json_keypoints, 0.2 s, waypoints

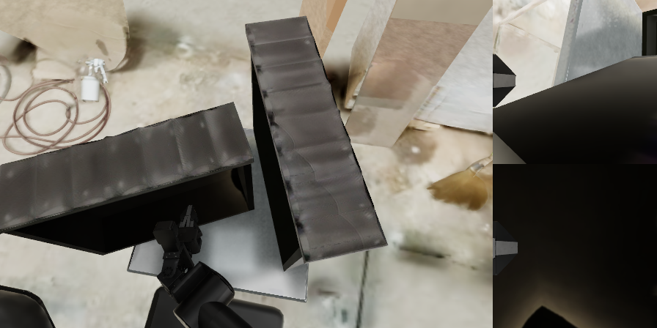R 348 55 58, 89 14 -44, 22 -97 12, 0. L 337 351 55, 13 -77 -63, -98 -21 5, 0. Camera 176 -171 872, 39 11 -92, 18 -98 -4
{"right": {"points": [240.9, 37.9, 110.4, 345.4, 65.0, 56.9, 349.7, 45.6, 59.3]}, "left": {"points": [321.1, 443.5, 130.3, 327.2, 349.2, 55.6, 346.7, 353.5, 54.5]}}

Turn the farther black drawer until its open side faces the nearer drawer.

{"right": {"points": [248.9, 48.2, 109.9, 353.2, 76.6, 56.9, 357.8, 57.3, 59.3]}, "left": {"points": [321.8, 443.0, 130.7, 327.9, 348.8, 56.0, 347.4, 353.0, 54.9]}}
